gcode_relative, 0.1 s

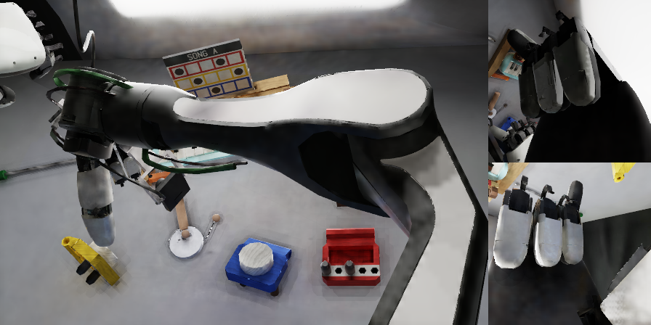R 352 179 126, -59 47 -65, -80 -45 41, 88, tips 33 132 71, 39 15 80, 22 76 5, 36 77 -8, 48 76 -26. L 520 358 191, -1 -1 -100, 83 -55 0, 31, tips 37 -95 65, 37 -37 68, 23 -70 6, 37 -68 -8, 51 -65 -21. Camera 6 -211 719, 56 29 -77, 20 -96 -22

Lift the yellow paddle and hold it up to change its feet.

T1 G91 G1 X-1.4 Y3.3 Z-2.2 A-0.6 B-3.1 C2.7 S93.9
T2 G91 G1 X0.0 Y0.0 Z0.0 A0.0 B0.0 C0.0 S37.9
